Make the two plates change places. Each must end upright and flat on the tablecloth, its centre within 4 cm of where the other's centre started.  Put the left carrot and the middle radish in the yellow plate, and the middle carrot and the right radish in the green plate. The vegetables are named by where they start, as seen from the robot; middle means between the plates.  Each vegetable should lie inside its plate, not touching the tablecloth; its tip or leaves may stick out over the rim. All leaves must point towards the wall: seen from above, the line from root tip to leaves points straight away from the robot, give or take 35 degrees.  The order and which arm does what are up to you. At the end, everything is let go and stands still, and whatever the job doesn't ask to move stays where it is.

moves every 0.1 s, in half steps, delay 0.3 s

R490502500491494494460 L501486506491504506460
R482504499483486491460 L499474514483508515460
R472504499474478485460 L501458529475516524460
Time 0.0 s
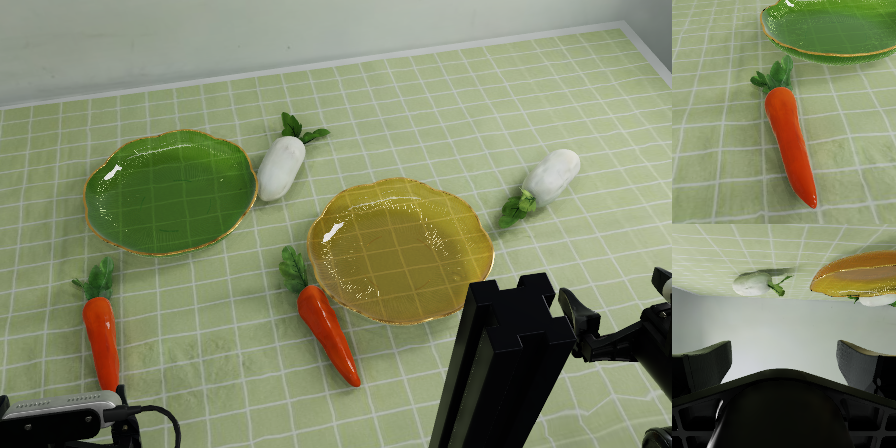C549 R571652359480528594403505478101 L431655329487536592599506512102

R465504499471474480470 L502448543472520529469
R467506502472474476483 L503450558472522531482
R467508504472474474495 L505456568471522533494
R466510506473474470500 L509468577473524533500
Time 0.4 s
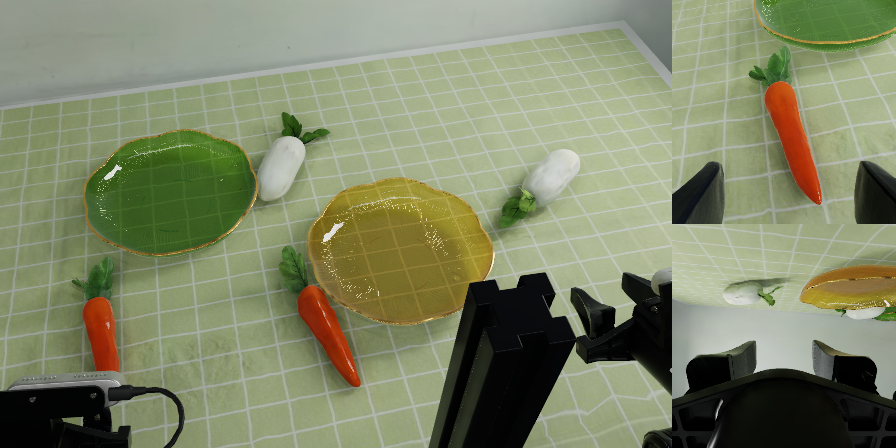C549 R568653358474538589405507470047 L431652331488546588599514506048

R466510506476472469500 L512474586473524531500
R476506506484480477500 L508484563484516521500
R476508506488480477500 L512492563486516520500
R472510507487480473500 L519498571484518521500
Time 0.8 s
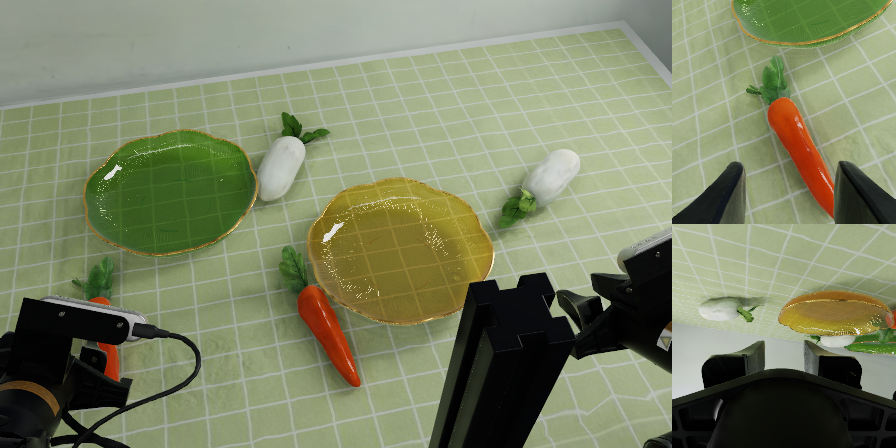C549 R563654358469553579411512457037 L432646340490557581595530491036

R474508507488482477500 L518498567486518520500
R474508509490484476500 L521502571488518520500
R471510511493482474500 L524512574486518522500
R471510511492484476500 L526510574488518522500
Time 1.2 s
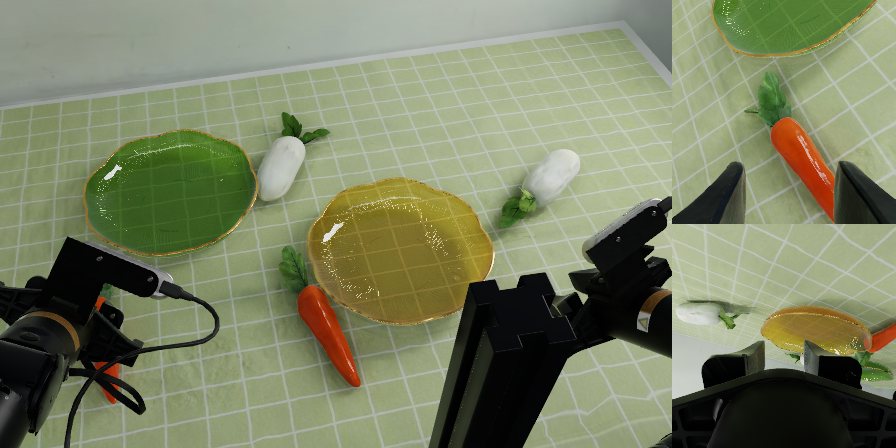C549 R558656359467565569419519444037 L434646350490566575588540477036

R471512511495484475500 L529518573488518520500
R467514510495482475500 L531526573488518520500
R465514512495482475500 L532530574488518520500
R463514511497482475500 L535536572488518520500
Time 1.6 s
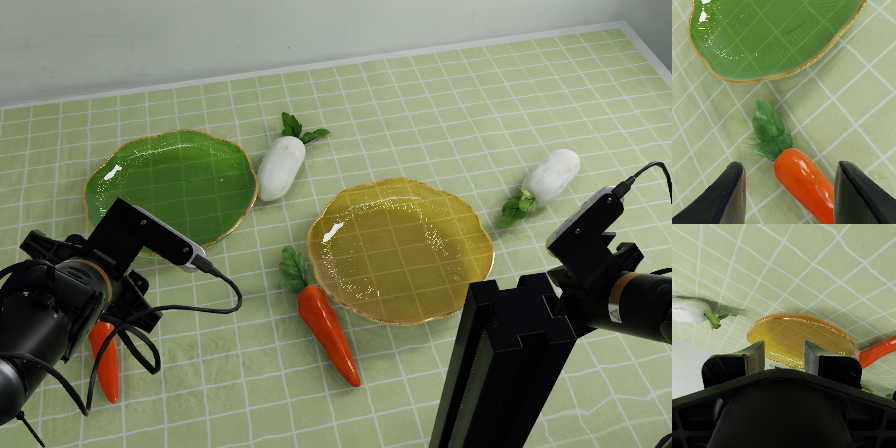C549 R554657360470573562428525436037 L437648362489572569580548463036

R459516510499480473500 L537538570488520518500
R459518510501480474500 L540542569488520518500
R472510509501488482500 L528528546493514513500
R470510508503486482500 L530532545495514513500
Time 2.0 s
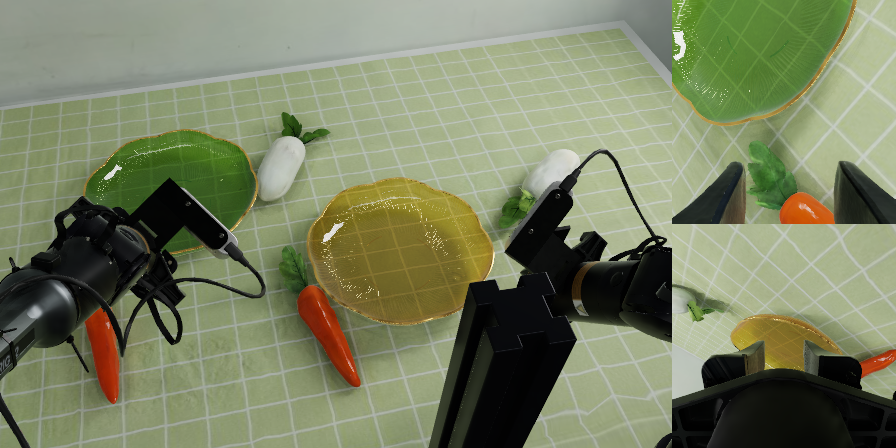C549 R547660361475579556441533427037 L443655375487576564568554449036

R462516507504484478500 L534540547493516515500
R454516505505482476500 L540548555493518517500
R442520505508478471500 L541552553493518517500
R434522503510474469500 L539552548493518515500
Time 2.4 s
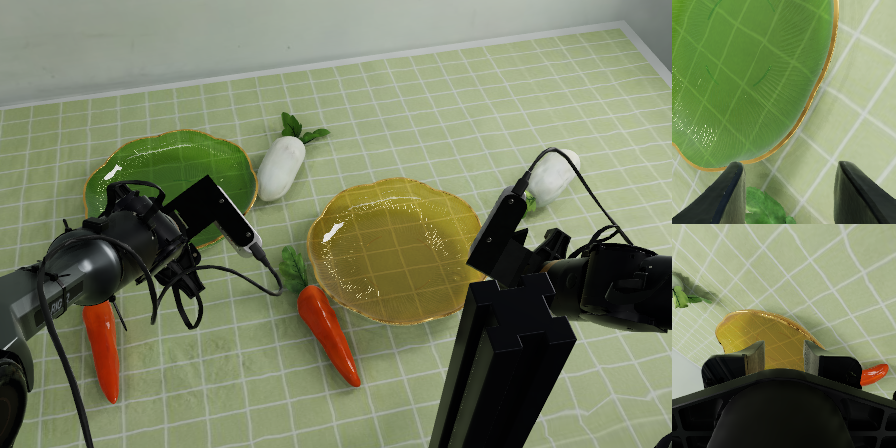C549 R542663362479582553452539421037 L448661382486579560557556440036

R451518503509480477500 L528534534496512509500
R457516502510482482500 L517516520499506504500
R459516500511484484500 L510502512
R458514498511484484500 L508496510
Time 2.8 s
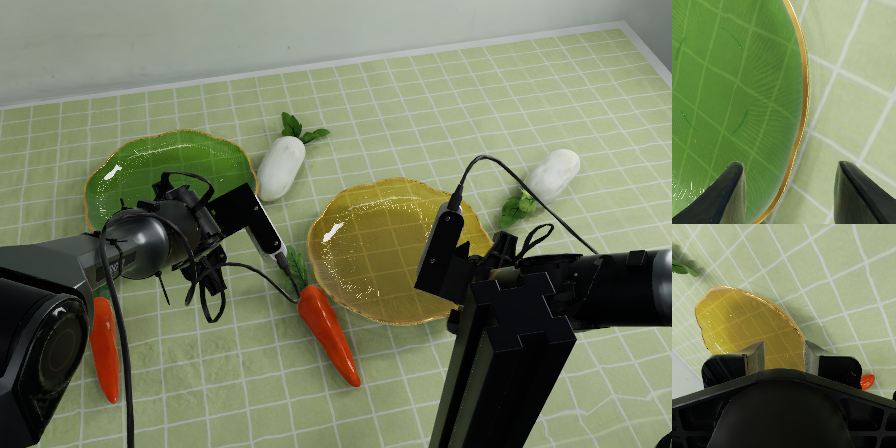C549 R532667362484583553469547417037 L453671390485581557546557432036

R464512499509488485500 L509496508
R470508498509490487500 L507498507
R476508499508492489500 L507498507
R482506500508492491500 L507498507
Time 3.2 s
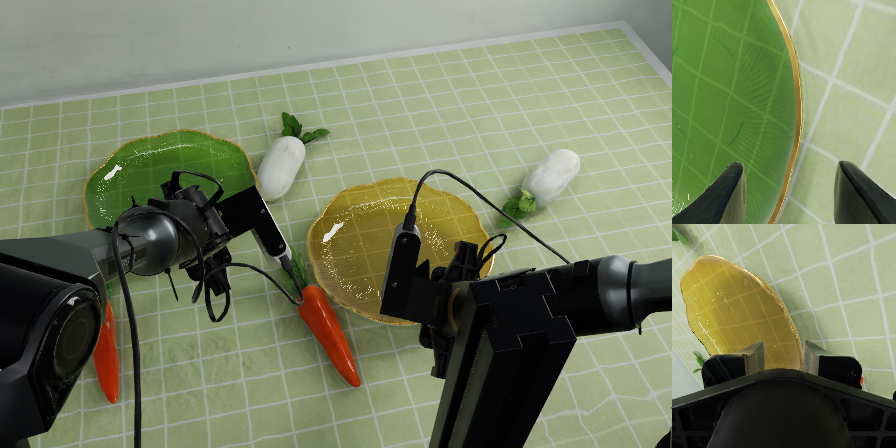C549 R525670361485582555481552417037 L454672391485581557544557431036

R484506501507494493500 L507498507
R484504501505494493500 L507498507
R484504501505494493500 L507498507
R485502501505494493500 L507498507
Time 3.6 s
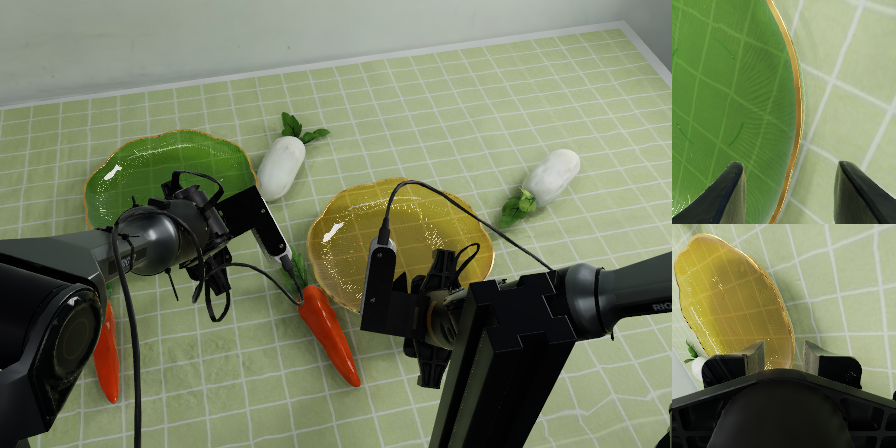C549 R521672361486581556487555417037 L454672391485581557544557431036

R491502502505496495500 L507498507
R497500504505498497500 L507498507
R499498504 L505498505
L504500503
